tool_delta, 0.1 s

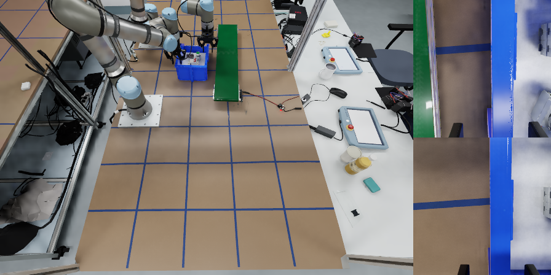R -212 876 1063, -1 100 0, 100 1 -7, 49. L -7 878 1181, 0 100 0, -100 0 6, 56. Camera 995, -2 87 49, 100 2 0

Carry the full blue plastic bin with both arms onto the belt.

R500500501500500500501 L501502501500500500499
